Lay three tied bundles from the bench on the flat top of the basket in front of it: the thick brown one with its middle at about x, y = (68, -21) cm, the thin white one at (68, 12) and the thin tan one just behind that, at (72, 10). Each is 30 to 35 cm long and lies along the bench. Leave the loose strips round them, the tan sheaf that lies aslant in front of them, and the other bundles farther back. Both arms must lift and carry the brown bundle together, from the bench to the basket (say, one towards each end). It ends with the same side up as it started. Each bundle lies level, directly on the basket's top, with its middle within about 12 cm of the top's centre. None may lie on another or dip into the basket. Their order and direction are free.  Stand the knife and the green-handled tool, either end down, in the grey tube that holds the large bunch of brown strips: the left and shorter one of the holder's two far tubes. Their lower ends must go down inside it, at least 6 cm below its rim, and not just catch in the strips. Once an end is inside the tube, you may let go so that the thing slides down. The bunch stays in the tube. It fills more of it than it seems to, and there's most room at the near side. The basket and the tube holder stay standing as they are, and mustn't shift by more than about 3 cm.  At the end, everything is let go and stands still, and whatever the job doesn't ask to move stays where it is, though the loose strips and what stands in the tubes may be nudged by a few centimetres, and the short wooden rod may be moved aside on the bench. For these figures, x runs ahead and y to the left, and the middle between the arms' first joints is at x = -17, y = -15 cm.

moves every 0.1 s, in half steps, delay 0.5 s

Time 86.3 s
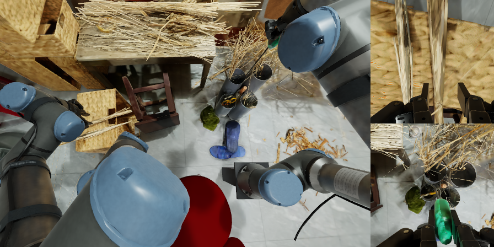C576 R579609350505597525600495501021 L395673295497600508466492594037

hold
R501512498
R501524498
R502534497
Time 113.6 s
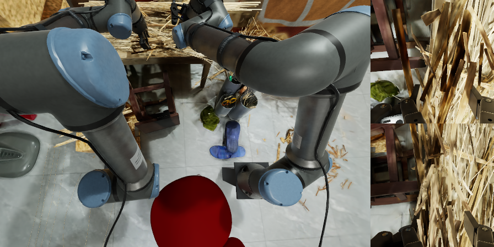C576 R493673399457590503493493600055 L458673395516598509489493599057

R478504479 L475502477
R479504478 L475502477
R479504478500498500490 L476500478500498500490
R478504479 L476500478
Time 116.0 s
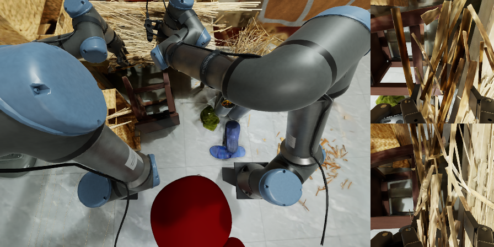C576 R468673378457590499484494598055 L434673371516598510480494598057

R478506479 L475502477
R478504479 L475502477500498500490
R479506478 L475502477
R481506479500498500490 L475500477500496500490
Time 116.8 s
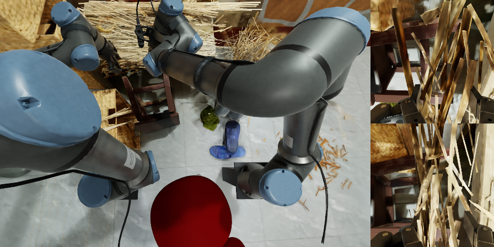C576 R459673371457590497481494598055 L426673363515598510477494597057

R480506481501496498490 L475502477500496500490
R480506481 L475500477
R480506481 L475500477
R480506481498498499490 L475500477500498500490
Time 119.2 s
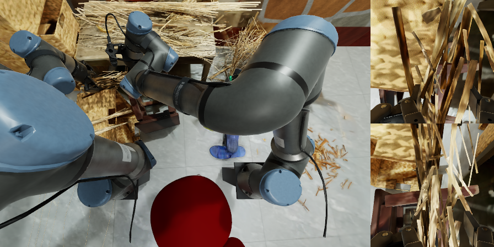C576 R434672349457590494472493596055 L402673339515598512469493595057

R478510482 L474502474
R480510483 L473500476497498500490
R481510482501498498490 L474500474
R480510483 L476500475498496499490
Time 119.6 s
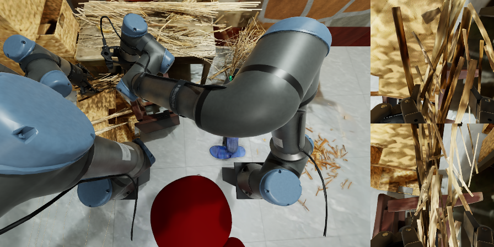C576 R430672346457590493471494595055 L397673335514598512467493594056

R483510486 L478500479
R483512486 L478502479
R483510483 L476502478
R480510481 L473502476
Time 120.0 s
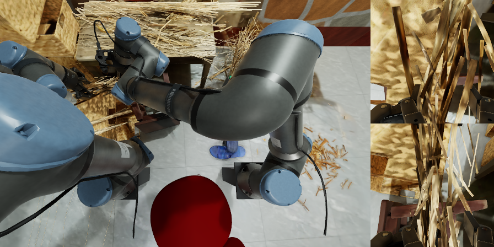C576 R426672342458590492470494595055 L394673331514598512466493594056

R480510481 L473502476
R480512481 L473502476
R480512481 L473502476
R481512482 L476502478
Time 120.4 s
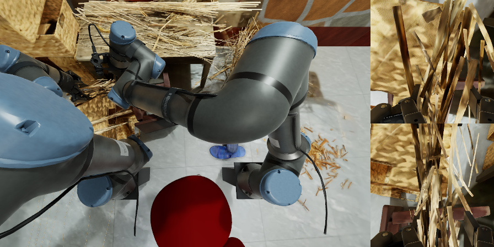C576 R422672339458590492469493595055 L390673327514598513465493593056

R485512487 L480502481
R488516489 L483508483
R490520490 L485512487
R491524491 L486516488
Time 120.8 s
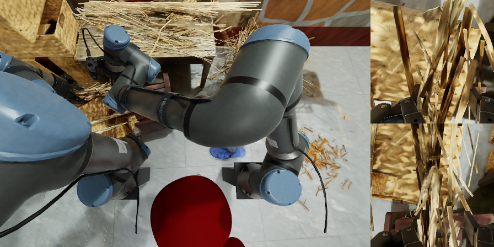C576 R417672335457590492469493595055 L385674323515598513465493593056

R493522493 L488514489
R495522494 L488514489
R496520495 L490512490
R496520495 L490512490
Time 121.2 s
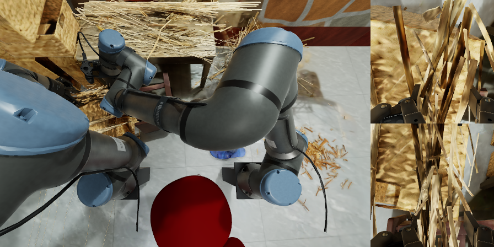C576 R414673332458590492469493595055 L382674320514598513465493593056

R496518495 L491510491
R497518498 L491510491
R498516499 L493510493
R498516499 L493508493
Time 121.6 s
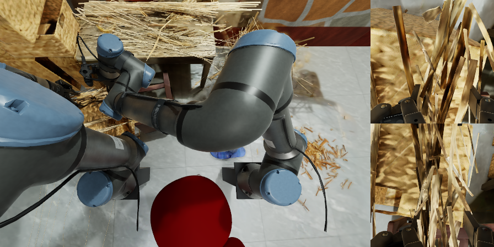C576 R412675330457590492469493595055 L380676319514598513465493593056

R498516499 L493508493
R498514499 L492506494
R500514500 L493508495
R500514500 L493506495
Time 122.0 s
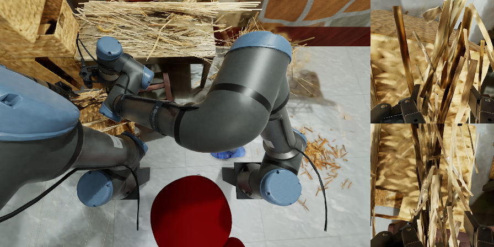C576 R411677329458590492469493595055 L379678317514598513465493593056

R500514500 L493506495
R500514500 L495506494
R500514500 L496506495
R500514500 L495506494
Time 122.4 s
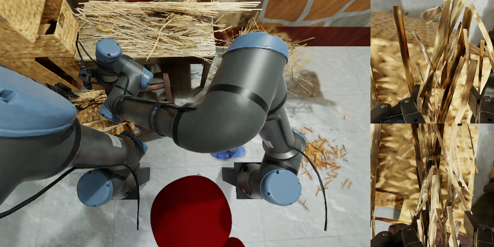C576 R410678328458590492469493595055 L378679317514598513465493593056

R500512500 L493506495
R500512500 L495506494
R500512500 L495506497
R500514500 L493506495
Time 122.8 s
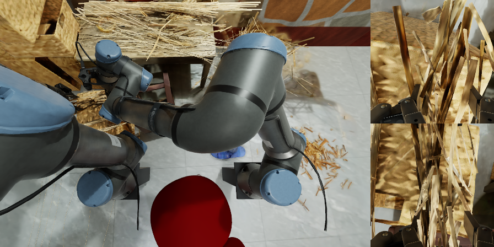C576 R410679328458590492469493595055 L378680316514598513465493593056

R500514500 L495506497
R502512501 L496504495
R503510502 L498502496
R503510502 L498502496
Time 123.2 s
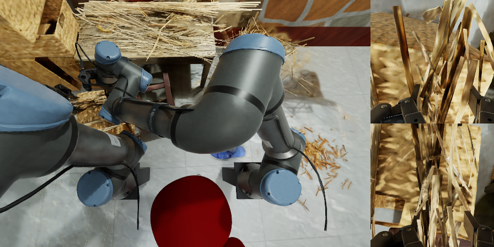C576 R409679327458590492469493595055 L377680316514598513465493593056

R503508502
R503508502
R503506502
R503506502
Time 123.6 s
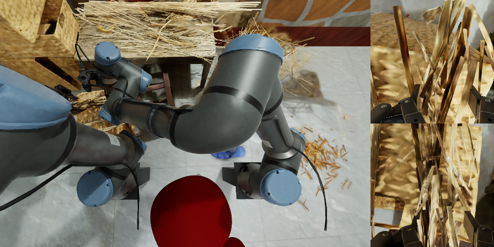C576 R409680327458590492469493595055 L377681315514598513465493593056

R503506502
R503506502
R503506502
R503506502
R503506502
R503506502
R503506502498500499526 L498500499499500502524
R503506502498500499526 L498500499499500502524
R503506502498500499526 L498500499499500502524
R503504500500500500519 L500500500500500500517
R503490500500500500507 L500488500500500500505
R501478498 L500476500
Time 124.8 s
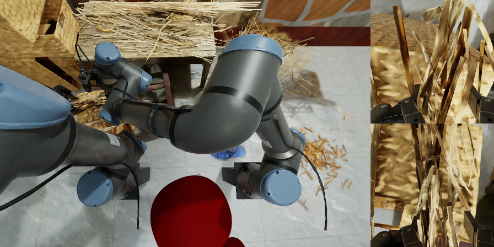C576 R409680327458590492469493595055 L376681315514598513465493593056

R500464500 L499466502
R497460500 L499466502
R497460500 L499466502
R497460500 L499466502
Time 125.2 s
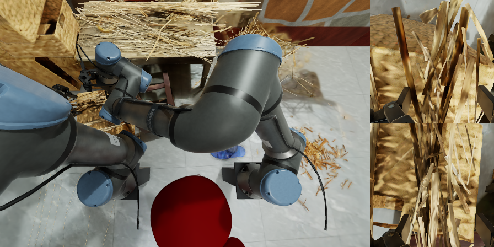C576 R409681327458590492469494595080 L376681315514598512465494593080

R499460502 L499466502
R500462500 L499468502
R500462500 L499468502
R497462500 L499468502
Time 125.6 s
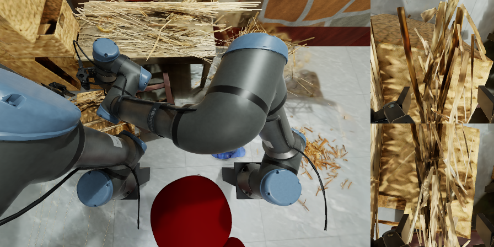C576 R409676327458591492469494595081 L376675315514598512465494593080

R497460500 L500466500
R497460500 L500466500
R500460500 L499466502
R500460500 L499466502
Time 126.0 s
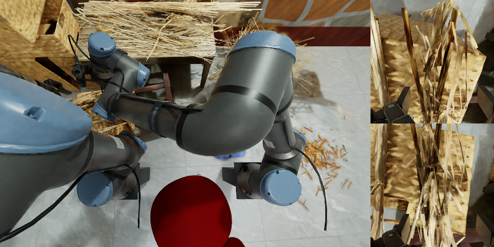C576 R409670327458591492469494595081 L376670315514598512465494593080

R500460500 L499466502
R497462500 L500468500
R497474500 L499480502
R498486499 L499492502
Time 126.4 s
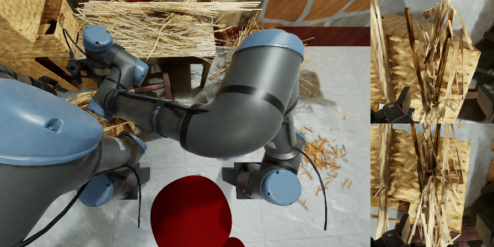C576 R409664327458591492469494595081 L376664315514598512465494593080

R500492500
R500492500
R500494500
R500494500
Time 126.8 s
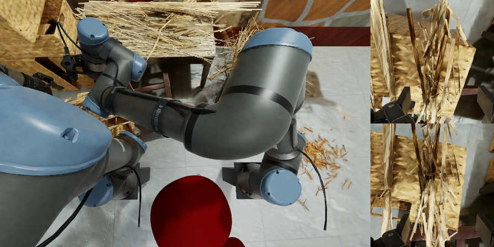C576 R409659327458591492469494595081 L376658315514598512465493593080

hold
hold
hold
hold
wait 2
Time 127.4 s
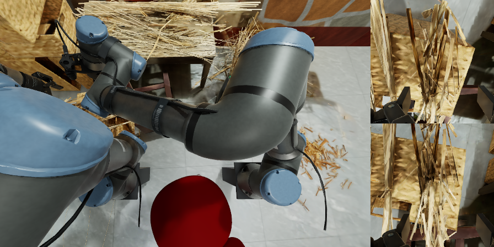C576 R409658327458590492469494595081 L376658315514598512465493593080

hold
hold
hold
hold
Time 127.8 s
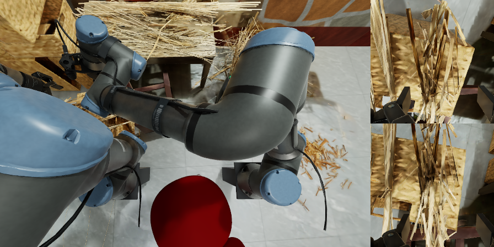C576 R409657327458590492469494595081 L376658315514598512465493593080

hold
hold
hold
hold
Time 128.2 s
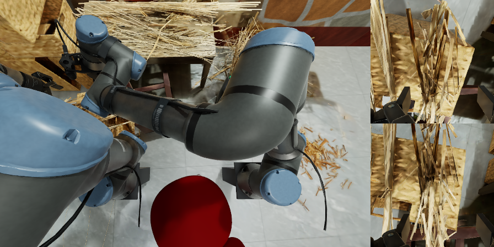C576 R409657327458590492469494595081 L376658315514598512465493593080

hold
hold
hold
hold
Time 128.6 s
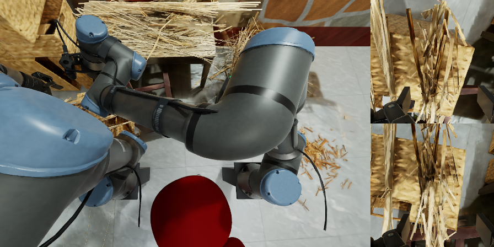C576 R409657327458590492469494595081 L376658315514598512465493593080

done
